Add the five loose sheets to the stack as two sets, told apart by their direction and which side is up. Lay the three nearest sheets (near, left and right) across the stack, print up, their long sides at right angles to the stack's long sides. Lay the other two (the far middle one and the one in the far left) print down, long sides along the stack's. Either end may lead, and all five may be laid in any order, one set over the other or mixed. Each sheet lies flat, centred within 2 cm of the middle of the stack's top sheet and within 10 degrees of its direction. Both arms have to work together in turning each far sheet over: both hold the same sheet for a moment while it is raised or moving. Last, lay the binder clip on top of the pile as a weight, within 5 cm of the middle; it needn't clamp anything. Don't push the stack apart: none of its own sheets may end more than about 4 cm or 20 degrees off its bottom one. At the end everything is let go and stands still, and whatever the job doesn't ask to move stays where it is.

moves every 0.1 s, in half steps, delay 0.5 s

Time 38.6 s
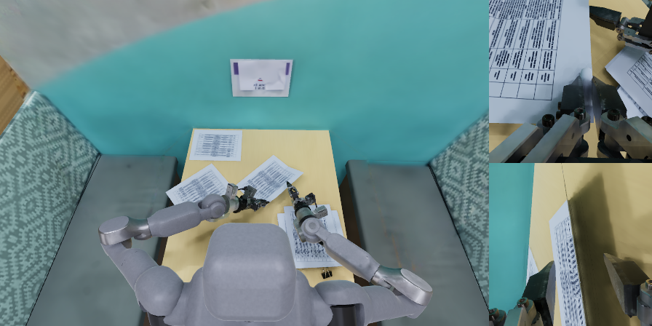C555 R548785415482540590531589467045e627738284 L526781390576555535562457435009e387725329

R502500500500500500492
R502500502500500500492
R502478502 L500482500
R502460502 L502464500
R501426504 L502434502
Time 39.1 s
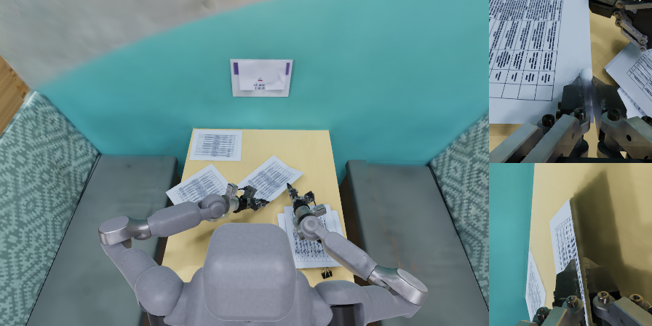C555 R548786416482540590531589467009e626740285 L526781390576555535562457435009e387725329

R501410504e506490499 L500416502
R501398506e504494499 L500406502
R501400504 L500408502
R501418504 L500424502
R501430506 L502438502
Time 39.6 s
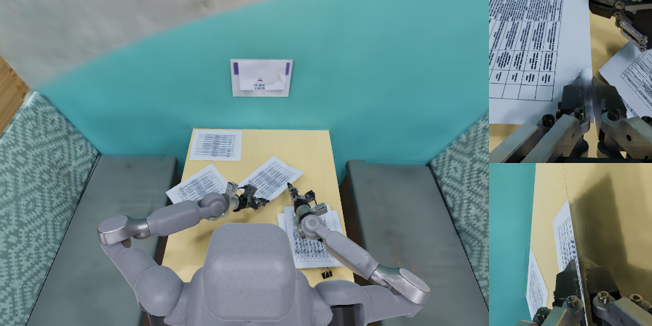C555 R548780415482542589531588465009e627738285 L526775389576556535562456435009e386722329

R501462504 L500468500
R500482502e496508501 L500488500e496484503
R500496500e496510497 Le496486503
hold
hold
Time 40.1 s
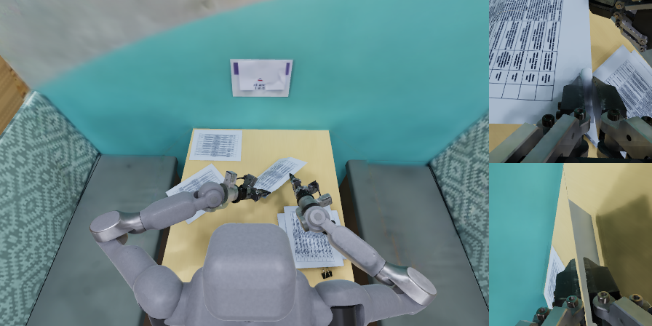C555 R548760416482541589531589466009e629735286 L526755390576555535562456435009e385716331

hold
hold
hold
hold
hold
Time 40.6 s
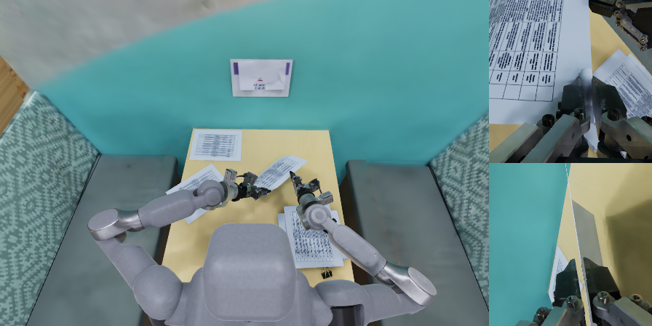C555 R548758416482540590531589467008e629735286 L526754390576555535562457435009e385714331

L500500500502500498518
L500500500502500498518
L500502500500500500515
L502498502500500500505
hold
L501498504
hold
L484486486
L468476470
R502486498502496500492 L451472462
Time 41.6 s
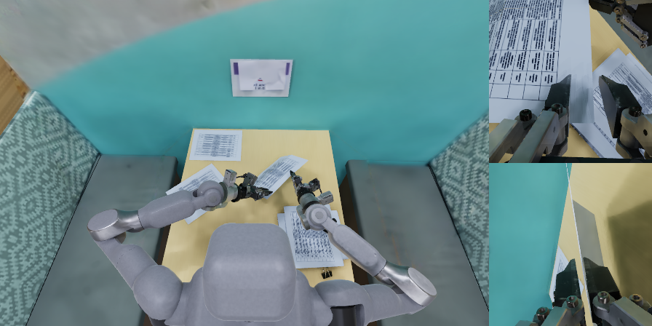C555 R548758416482540590531589467008e628735286 L526754389576555535562456435025e384714330

R504472497504490499492 L446476459502500502500
R508464499508490499492 L451482464e459462451
R512448498510484499492 L449496468509500505500e461464447
R509436493510478499492 L438510474513498508500
R520438499512484496492e523460473 L450514474511498507500
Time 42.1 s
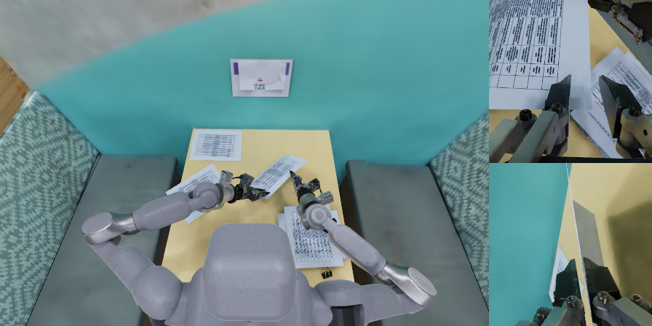C555 R548757416479540589531589467008e630733284 L518750385576555536562457435025e378710324

R516438498512482498492e519460473 L454518476511498507500
R513432494510478501492 L446522477513496508500
R522440499510484497492 L455522478509496507500
R520440499512482496492 L459522477507498505500
R513434494512478498492 L451524480511498507500
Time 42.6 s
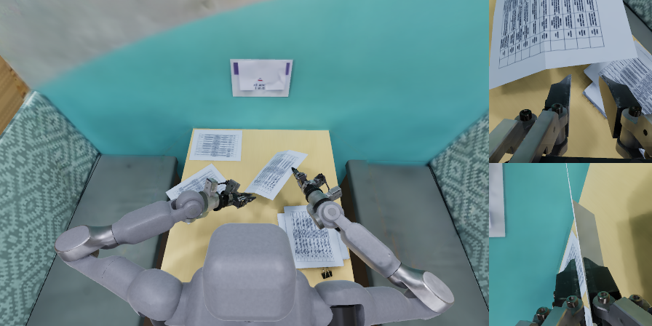C555 R549746415467534588536591479008e635724280 L506750380572555542565465433025e369704311

R520442501510484497492 L458524486507496507500
R516450500508486497492e505480489 L459528483505498507500
R512448498508484499492e503486492 L450530489507498509500
R512464502533480463492 L444538489503498510500
R511486505557478428492 L448536491501500510500
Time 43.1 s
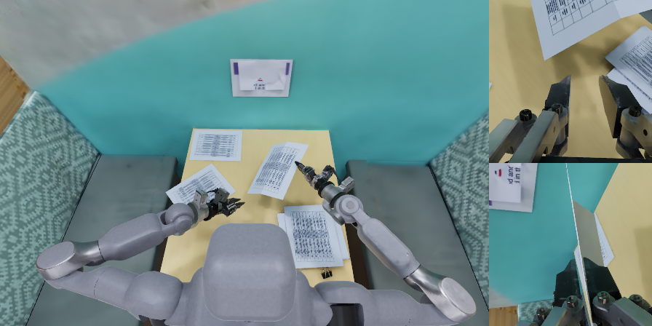C555 R551730412450526583538592494008e639713275 L493754377567554551569478431025e364701297

R500498498560476419492 L449534497499500510500
R496498497559474417492 L448534501497500510500
R496498497561474417492 L450534503497502510500
R498498498561474417492 L452534504497502510500
R498500498559476417492e500500500 L456532506495502509500
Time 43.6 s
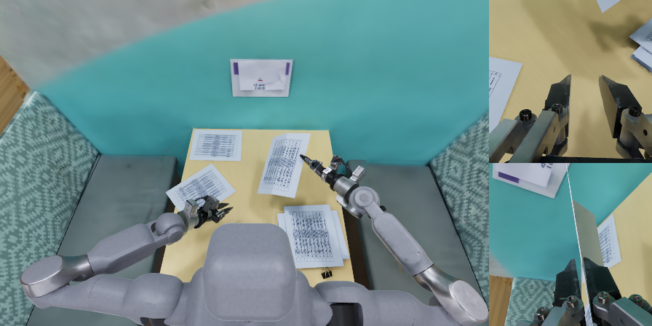C555 R554722412443522579561576523008e640707273 L481761374563556554571487431025e362697286

R498496500560476419492e500500500 L459530508493504509500
R496494499562474419492 L459528510495504511500
R498498498561474417492 L459522512497502508500
R502514473537484447492 L463520509497502508500
R507528449515494474492 L463520511495502509500
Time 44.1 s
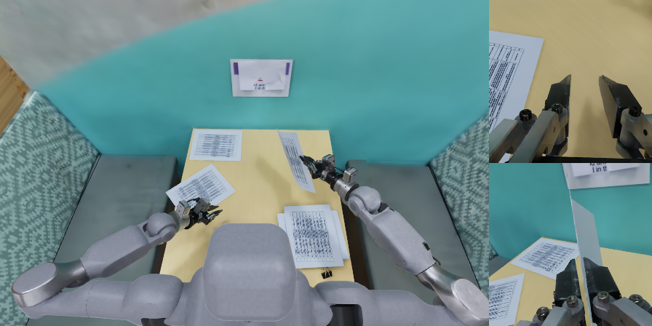C555 R554724412443523579579489561008e641703273 L470769375559562552570492429025e361694281

R507546432505496477492 L471516510497502506500
R507552428503496477492 L477514511499502504500
R507552430505496477492 L482514504497502504500
R509552430505494477492 L482514504497502504500
R509550430505494479492e473404496 L483510506499504504500
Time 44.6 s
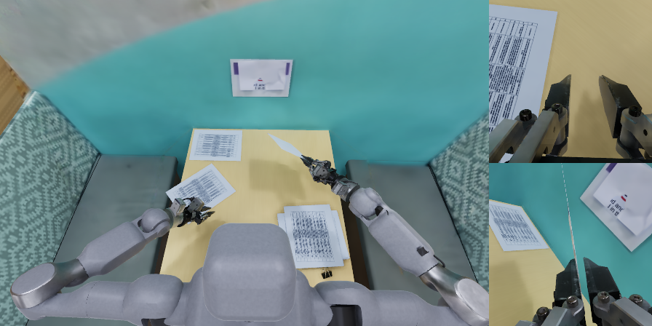C555 R555724408442521579545428552008e641694271 L461775377556569547568494427025e361694281

R511546430505496479492e473416498 L481510507499502504500
R508550428503496479492 L483510506499502504500
R507548430506496481492 L484510504499502504500
R509544432506498481492 L484510504497502504500
R509546430503498479492 L486510504
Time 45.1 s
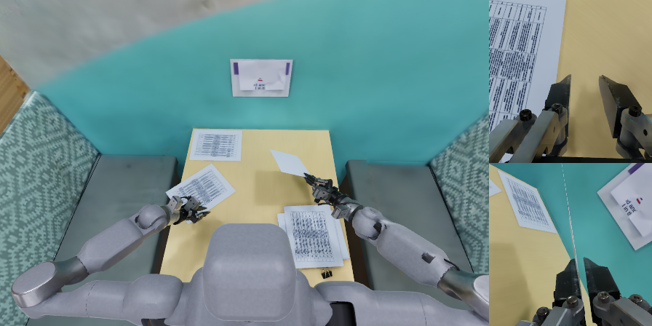C555 R558733393444525579529417547008e638667266 L457778378554571544566496425025e361694281

R509546430505498479492 L487510506498502502500
R509544432506498481492 L486510504499502504500
R509546432502498488492 L486510504
R509546432501498490492 L488508504
R509548432499500492492 L486510502498502502500
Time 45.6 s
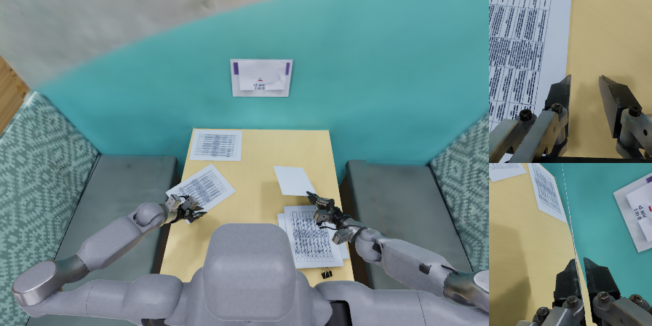C555 R560744375447530579509409541008e633653266 L453781379553574542565496424025e361695282

R505548435 L488512500
R504552437 L488512502499502504500
R504552439 L490510501
R506556443 L488510500
R505560447 L486512500499500504500
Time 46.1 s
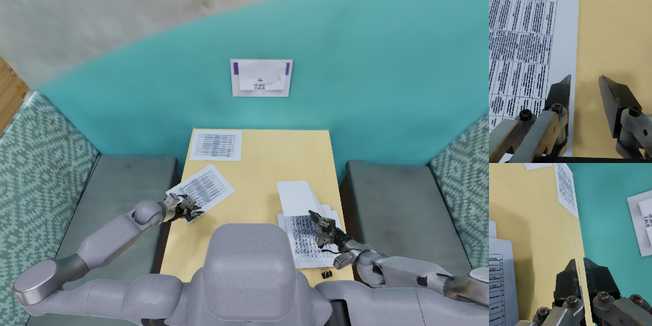C555 R562753360448532579499407537008e632650268 L450783380551576540564497423025e361695283

R503544465 L488510498
R504546467 L496506499
R503554463
R502546471
R502546473
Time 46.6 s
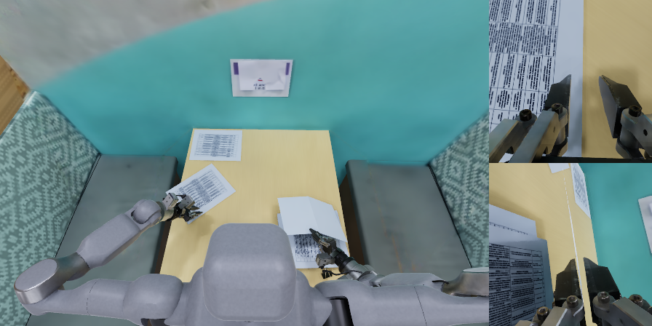C555 R563766345449533579499407537008e635658271 L447785381549577540563499423025e361695283

R502554469
R502546473
R501536480
R500532482
R500526486500500500522
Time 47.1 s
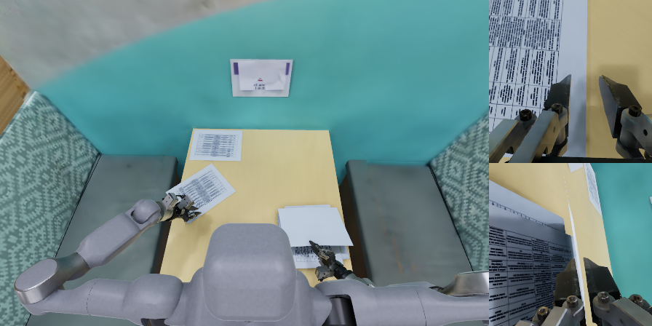C555 R563775339449533579499407537008e639668272 L446785381549578539563499423025e361695283

R501510494500500500522
R500502498500500500518
R500500498500500498507
hold
hold
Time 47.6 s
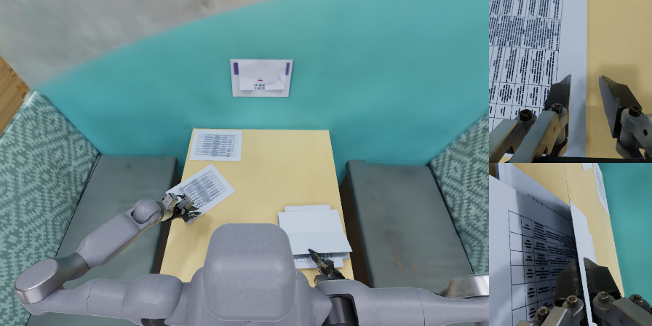C555 R563785334449533579499407538011e641677272 L446786381549578539563499423025e361695283

hold
hold
R500504484488500500500
R502508467474500500500
R502506455466500499500
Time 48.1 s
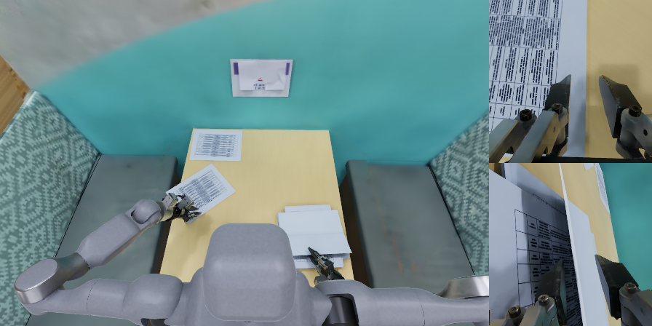C555 R563785334449533579499407538030e640676272 L446786380549578539563499423025e361695283

R502506453464500499500e476420533
R504486457467496498500e467408539
R503470465478492499500
R507470479486494498500
R507476489494494499500
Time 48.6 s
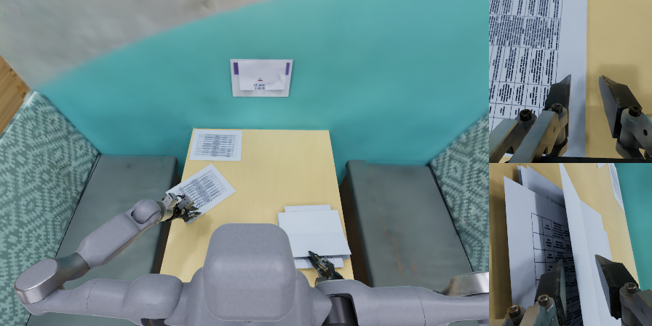C555 R564787327450548572498416555030e638667275 L446786380549578539563499423025e361695283

R505474495498494500500
R506476499
R504480499502496500500
R502484500
R504486499500498500500
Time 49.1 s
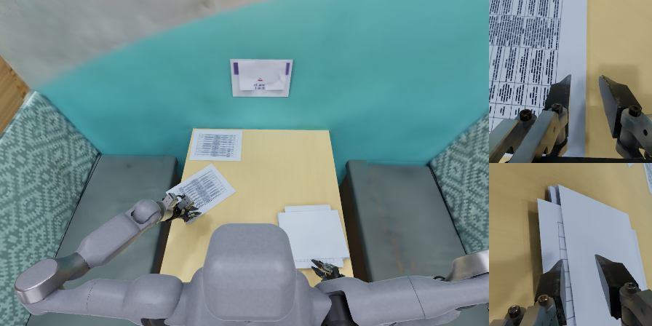C555 R565782320447559561495426567030e631651280 L446786380549578539563499423025e361695283

R504484499500496500500
R502482500
R502488502
R500494502
R501498504
